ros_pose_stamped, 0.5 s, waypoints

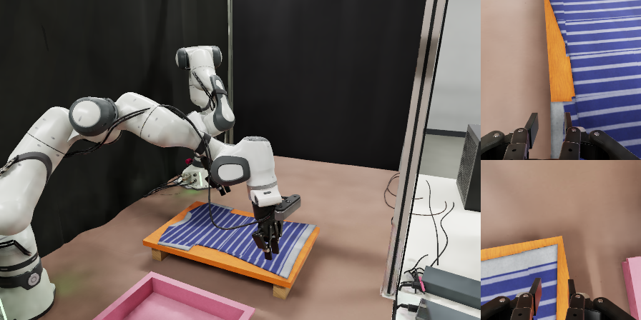R 637 -164 155, 18 -5 -98, -19 -98 1, 34. L 305 173 159, 50 -5 -86, -10 -99 0, 34. Camera 948 -1052 768, -40 86 -32, 91 42 0
right_pose: {position: {x: 0.6367, y: -0.1643, z: 0.1546}, orientation: {x: 0.991, y: -0.096, z: 0.094, w: 0.016}}
right_gripper: {position: 0.0339}
left_pose: {position: {x: 0.3053, y: 0.1729, z: 0.1592}, orientation: {x: 0.964, y: -0.049, z: 0.262, w: 0.013}}
left_gripper: {position: 0.0345}

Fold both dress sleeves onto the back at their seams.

right_pose: {position: {x: 0.6494, y: -0.1607, z: 0.1057}, orientation: {x: 0.991, y: -0.088, z: 0.101, w: 0.010}}
right_gripper: {position: 0.0337}
left_pose: {position: {x: 0.2990, y: 0.1700, z: 0.1131}, orientation: {x: 0.967, y: -0.035, z: 0.253, w: 0.012}}
